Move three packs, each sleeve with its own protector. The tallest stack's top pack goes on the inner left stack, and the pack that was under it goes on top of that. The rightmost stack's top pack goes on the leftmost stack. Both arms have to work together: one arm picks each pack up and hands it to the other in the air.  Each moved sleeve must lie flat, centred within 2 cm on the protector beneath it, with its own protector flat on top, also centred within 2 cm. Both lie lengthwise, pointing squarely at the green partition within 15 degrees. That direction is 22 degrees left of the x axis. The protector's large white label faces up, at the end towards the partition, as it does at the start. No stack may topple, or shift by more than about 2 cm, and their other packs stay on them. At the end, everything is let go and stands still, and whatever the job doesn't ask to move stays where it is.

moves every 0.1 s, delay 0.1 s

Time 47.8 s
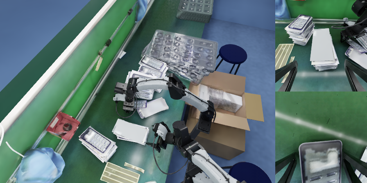C556 R480765401484599497503504600092 L513725335417545534535496593097

R496498502
R497498501
R496498501
R496498501
R497498501
R496498501
R497498501
R497498502
R498499502
hold
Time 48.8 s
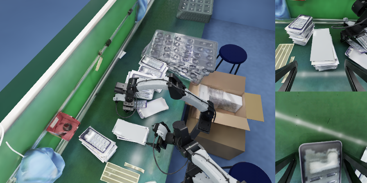C556 R480764401483599497503504600092 L513725335417545534535496593097

hold
R501502501
R501502500
R501502500
R501502500
R501502500
R501502500
R501502500
R501502500
R501502499
R500502499
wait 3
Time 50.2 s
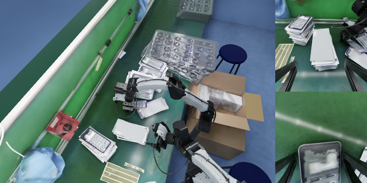C556 R479765402483599498503503600092 L513725335417545534535495593097

hold
hold
R500498500500500500477
R500498500500500500477
R500498500500500501488
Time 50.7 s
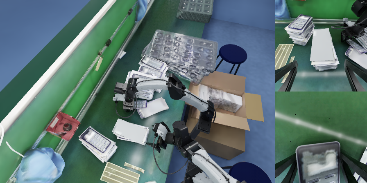C556 R480765402484599498503503600079 L513725335417545534535495593097

R499498500500500501495
R500498500500500501495
R500498500500500500495
R500498500500500500505
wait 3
R499496499500501500500
R498493498500502500500
R495492496500506501500
R495494494500509500500
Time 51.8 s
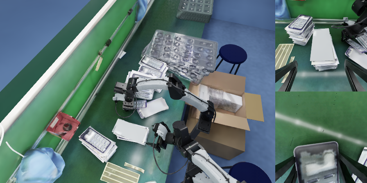C556 R479763402482598498504503600075 L513725335417545534535495593097

R497499492500510498500
R497503489500510498500
R498508488500510497500
R500510488500510496500
R499509491500509497500
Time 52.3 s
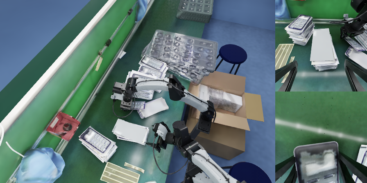C556 R476761400481598500514503599075 L513725335417545534535495593097

R499508493500508497500
R501507495500505497500
R501506496500503498500
R503507496500502498500
R503507496
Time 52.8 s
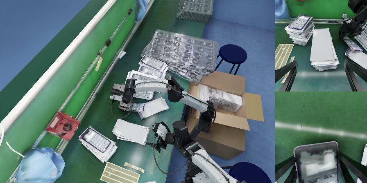C556 R475761399482598501521503598075 L513725335417545534535495593097

R503507496
R504506496
R503505496
R503505497
R502503498
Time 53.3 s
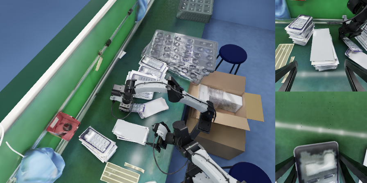C556 R476762398483598501522503598075 L513725335417545534535495593097

R501503499
hold
hold
hold
R500501500500500499519
R500502500500500499519
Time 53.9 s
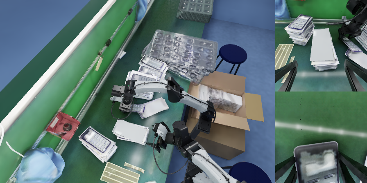C556 R476763398484599502522502597078 L513725335417545534535495593097

R499501500500500500513
R498499500
R498497500
R498497500
R498497500
R498497500
R499497500
R499497500
R499497500
R499497500
R499497500
R499497500
R499497501
R499497501
R499497501
R499497501
R499498501
R499498501
hold
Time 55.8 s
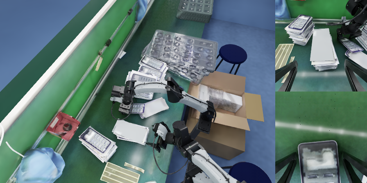C556 R476764398484599502522502597093 L513725335417545534535495593097

hold
hold
hold
R506500499501498501500
R511499498501497503500
R515498497501496504500
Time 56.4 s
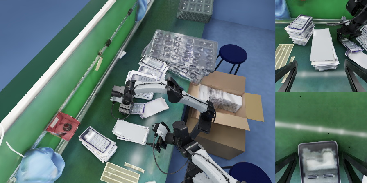C556 R477765397484599502522502598093 L513725335417545534535495593097

R511493498502496507500
R504493499502496508500
R501493499502496508500
R500492499502496508500
R503493498502496507500
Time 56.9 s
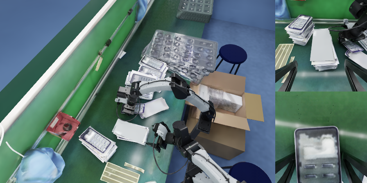C556 R483765397481598502519502598093 L513725335417545534535495593097

R504493498502496507500
R502492498501496506500
R499492498501497505500
R497493499501498504500
R499495498501498503500
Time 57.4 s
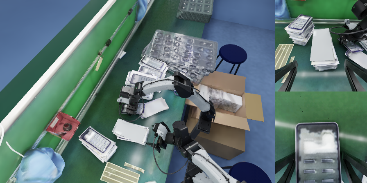C556 R485764396477597503516501599093 L513725336417545534535495593097

R501496498
R501495498
R500495498
R499496499
hold
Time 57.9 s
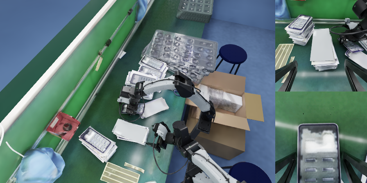C556 R485763396475597503515501599093 L513725336417545534535495593097

hold
R501502500
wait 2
R498502501499500497500
R495502501499500495500
R492502501499500493500
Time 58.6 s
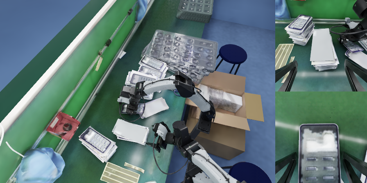C556 R484761396474597503514501599093 L513725336417545534535495593097

R493510501498500491500
R500520500498500486500
R507524499498500486500
R510522499498500489500
R513519498498500491500
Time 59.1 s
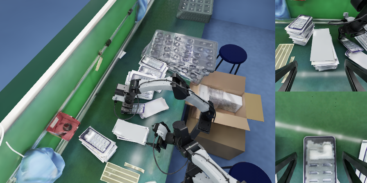C556 R478758397477597503514501599093 L513725336417545534535495593097

R509517499498500493500
R506516499499500494500
R505516499499500495500
R504514500499500496500
R503510500499500497500
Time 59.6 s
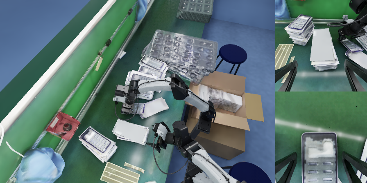C556 R480761396481598502514501599093 L513725336417545534535495593097

R501505500
hold
R498498501
R498498501
hold
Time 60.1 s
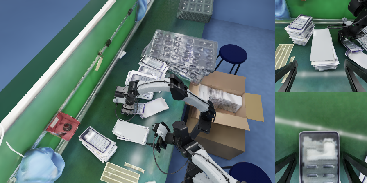C556 R481763396484599502514501599093 L513725336417545534535495593097

hold
hold
hold
R501501500500500500477
R501502500500500500477
R501502500500500500487
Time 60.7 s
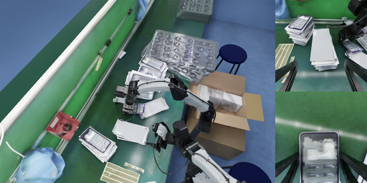C556 R481763396483599502514501599080 L513725336417545534535495593097

R501502500500500500495
R501502500500500500495
R502502500500500500495
R502502500500500499505
R502502500
R502502500
R502501500
R502502500
R502502500
R502501500
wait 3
R501493499500500502500
R501486498500500504500
R503471497501504507500
R504456495502507510500
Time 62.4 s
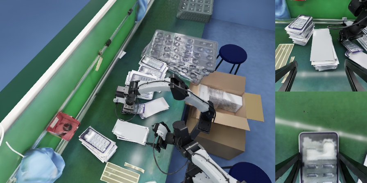C556 R481763396482598502514501599075 L513725336417545534535495593097

R501455496502507510500
R495444496504512513500
R491437497505516515500
R495434498506521515500 L501498510500502501500
R498431498506524515500 L502496520500504502500
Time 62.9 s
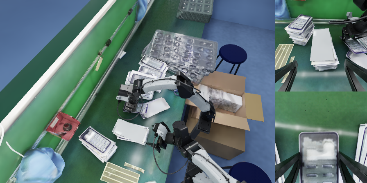C556 R485754395478597506525499597075 L513725336417545534536496593097

R500432501505524514500 L502493534500507503500
R501435503505522512500 L501487542501508505500
R500439504504520512500 L500483543502508506500
R498437504505518513500 L500482544503508506500
R498436504505516513500 L500482543503508506500
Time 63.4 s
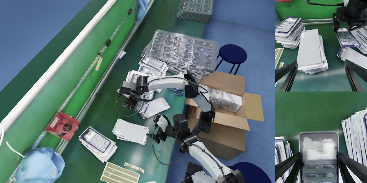C556 R486739394474595517546497589075 L515724349421545541545498589097

R497436503505514513500 L500484541502508506500
R498441503504511513500 L500486535502507505500
R500454503503508510500 L501488530502506505500
R501464502503506508500 L501490526502506504500
R498467501502504508500 L501492523502506503500
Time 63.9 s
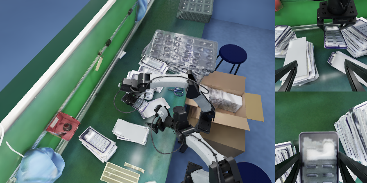C556 R486729395471593523557497582075 L515721362422541548553500585097

R496468500502503509500 L501493520501505502500
R495468500502502509500 L501493518501504502500
R495468500502502509500 L502493517501504502500
R496471500502502508500 L502495515501504502500
R498477500501501506500 L501496515501504502500
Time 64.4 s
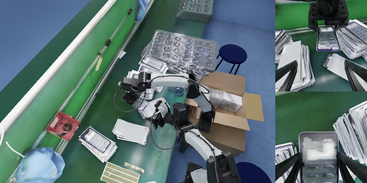C556 R486725395469592525558498581075 L515719367424539551556501583097

R499488500501501503500 L501496515501504502500
L501496513501503501500
R500506500 L501496510501503501500
R500507500 L501496508
R500507500 L501498506
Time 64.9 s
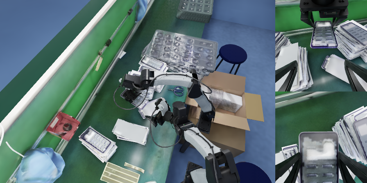C556 R485719395464590527560500580075 L515719370425538553558502581097

R499507500 L501498506
R499506500 L501498506
R500506500 L501498505
R499506500 L500498503
R499506500 L500499502
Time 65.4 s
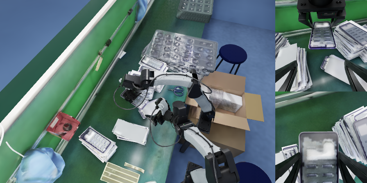C556 R485719395464590527560500580075 L515718371425538554559502581097

R500506500
R500506500
R500506500
R500505500
R500505500
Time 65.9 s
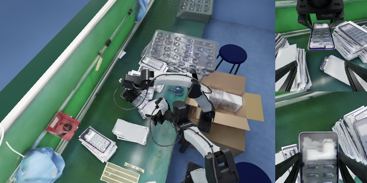C556 R485720395465590527560500580075 L515718371425538555560501580097

R500503500
hold
hold
hold
L495500504500500499500
L490500509499500498500
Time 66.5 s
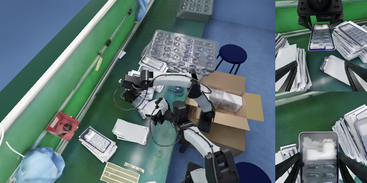C556 R485721395466590527560499580075 L515718372425538555560501580097

L484502513
L481505512
L482509509
L489506506
L491503506
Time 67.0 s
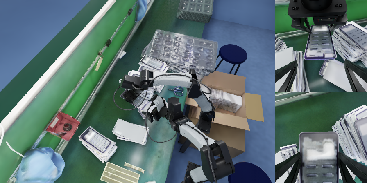C556 R485721395466590527560499580075 L510719377426540554560501580097

L491500506
L489500506
L489502505
L491502504
L491501504
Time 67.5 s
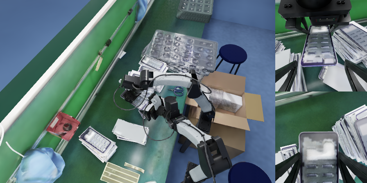C556 R485721395466590527560499580075 L507721379427540555560501580097

L491500504
L492499503
L494500501
L496500500
L497501499
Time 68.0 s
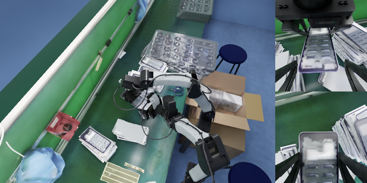C556 R485721395466590527560499580075 L506721381427540555561501580097

L497501499
L497501498
L497500499
L498500499
hold
hold
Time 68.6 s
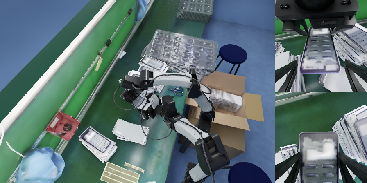C556 R485721395466590527560499580075 L505721381426539555560501580097

hold
L500500500500500500473
L500500500500500500473
L500500500500500500484
L500500500501500500495
L500500500501500500495
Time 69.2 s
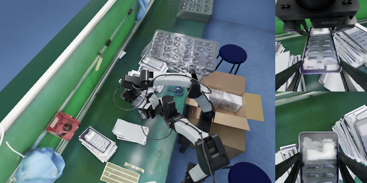C556 R485721395466590527559499581075 L505721381426539555560501580076

L501500500501500500495
L501500500500500500505
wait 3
R500500499500500501523
R500500500500500500523
R500499500500500501515
R499495500
R500496500
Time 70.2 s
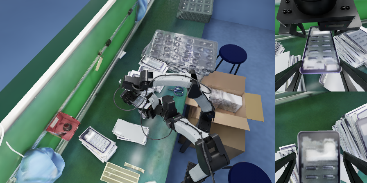C556 R485722395466590526559499581097 L505721381426539555560501580076

R500496500
R499487501
R498476502
R503472515501497500500
R510479528503494498500
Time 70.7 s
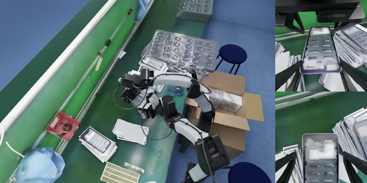C556 R484716395462589526559501581097 L505721381426539555560501580076

R517496529503494493500
R521502537504492494500 L499502494500499500500
R522501537505490496500 L498504489501498500500
R522499537505488498500 L498505485501497500500
R516490540506487502500 L496505476502495500500
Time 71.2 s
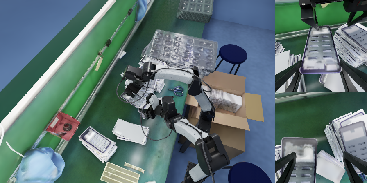C556 R490718407468591526554494584097 L505722380426540554560502580076

R513488541507486504500 L494500469504493501500
R513491539507486504500 L493497465505492502500
R513493539507485503500 L492497462505491502500
R513494540507485503500 L492499460506490502500
R512493539507485503500 L492501460506489502500
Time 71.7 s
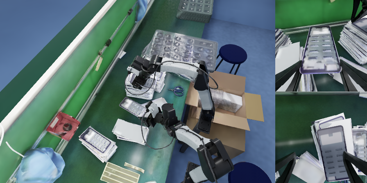C556 R498720424466590527543489590097 L504726368423541549555501584076

R508500534506487503500 L491502458506489502500
R502506527505488504500 L491503456506488502500
R498509519504490504500 L491501459505489502500
R496503511503493504500 L493504464505490503500
R495493507503495505500 L493506470505492503500
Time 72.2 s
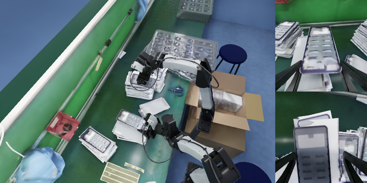C556 R503726436464589527533485593097 L501730352418539541544499590076

R495489504503497505500 L494509473504493502500
R498491503502498503500 L495507476504494502500
R500491502501498503500 L496500485505495503500
R500491502 L497500492505497503500
R500491502 L498501496505498502500
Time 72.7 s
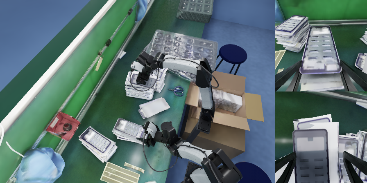C556 R501726436461588527530484594097 L500736343415538536538498593076

R501493502 L498505496503498502500
R501496501 L499510496
L499511496
L499509496
R500502500 L498508496
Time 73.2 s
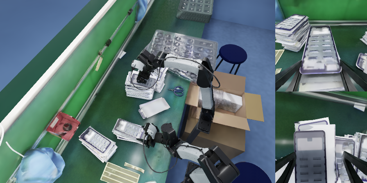C556 R501723437459587528529484594097 L500738343414537536538497593076

L498505496
L499503496
L499500496
L499500496
L500501496
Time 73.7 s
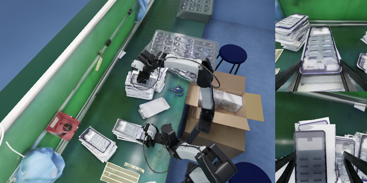C556 R501723437459587527529484594097 L499739343414536536537496593076

L500502496
L499502496
L499501497
L499500498
hold
